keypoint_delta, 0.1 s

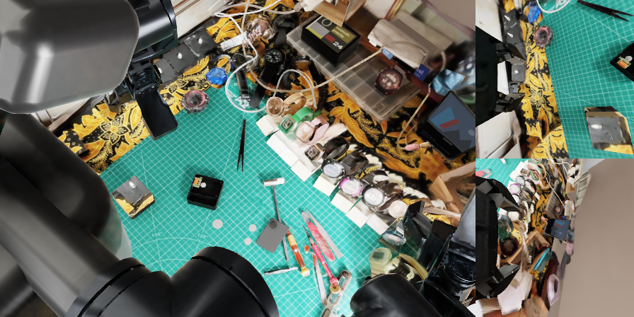R 337 858 338, 36 57 74, 89 2 -45, 107. L -197 952 624, -14 96 23, -87 0 -49, 67. Camera 1011, 0 89 46, 100 0 0

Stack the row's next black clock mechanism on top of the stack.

L499502511496500501505500503
